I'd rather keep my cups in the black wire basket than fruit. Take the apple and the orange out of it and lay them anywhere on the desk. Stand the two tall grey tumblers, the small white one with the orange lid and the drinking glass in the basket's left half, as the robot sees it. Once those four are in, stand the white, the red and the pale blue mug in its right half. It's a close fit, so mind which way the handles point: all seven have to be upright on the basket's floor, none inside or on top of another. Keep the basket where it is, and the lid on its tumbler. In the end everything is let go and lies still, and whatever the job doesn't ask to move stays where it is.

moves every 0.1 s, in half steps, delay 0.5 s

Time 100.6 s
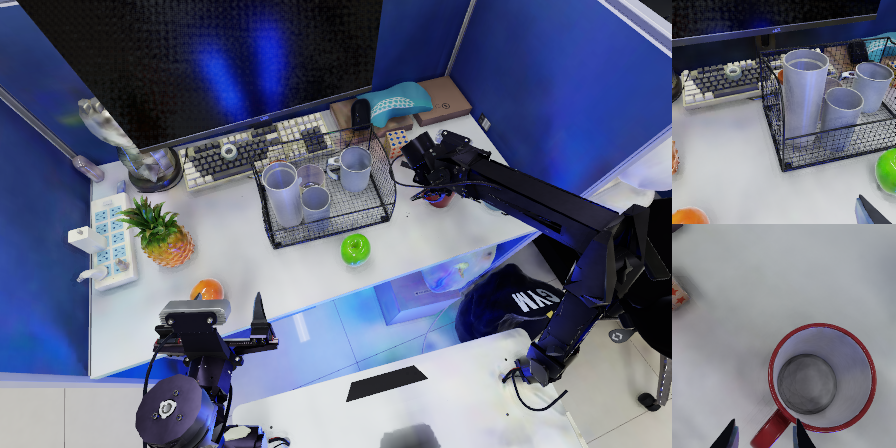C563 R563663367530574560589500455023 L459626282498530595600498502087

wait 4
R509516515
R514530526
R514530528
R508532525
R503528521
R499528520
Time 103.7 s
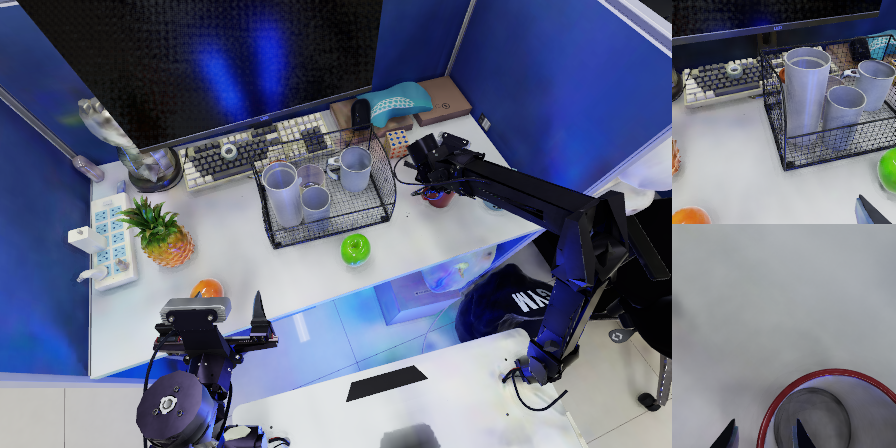C563 R568674375530574560589500455023 L459626283498531595600499503087

R500500500500500500491
R500500500500500500491
R500500500500500500491
R500490500
R500480498
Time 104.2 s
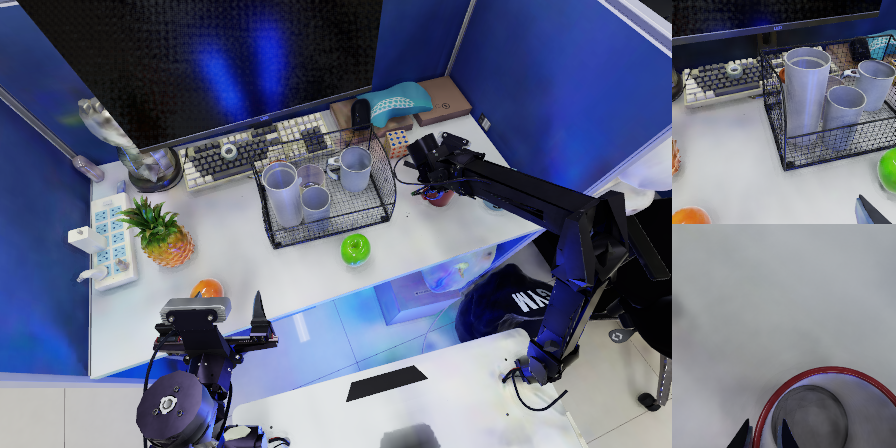C563 R568673375530574560589500455010 L459626283498531595600499503087

R500464498
R502450499
R504458501
R504476501
R504490501
R504490501
R504490501
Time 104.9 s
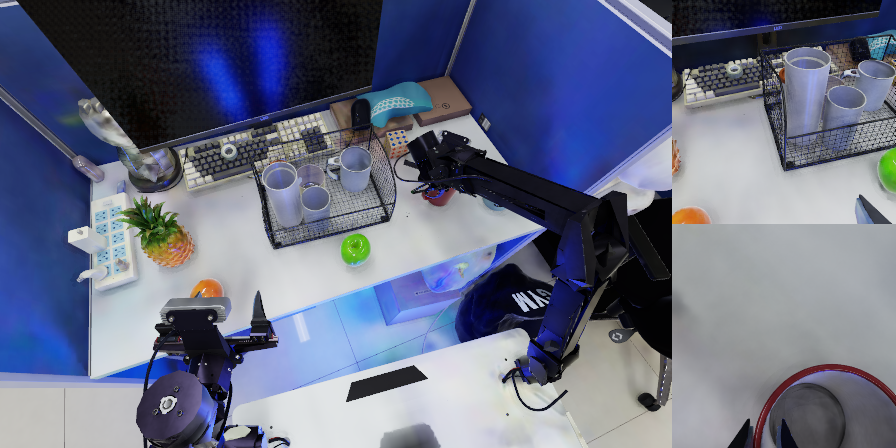C563 R568671375530575559589499455010 L459626283498531595600499503087

R502490500
R501490502
R503490503
R504492501
R504496501
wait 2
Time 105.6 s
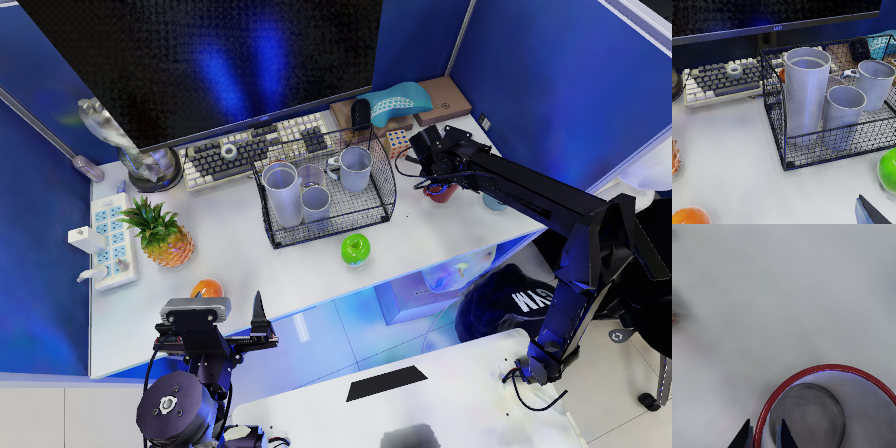C563 R568668375530575559589500455010 L459626283498531595600499503087

hold
R490478483500498500492
R481456469498494500492
R462440445498490500492
R445440429498488501492
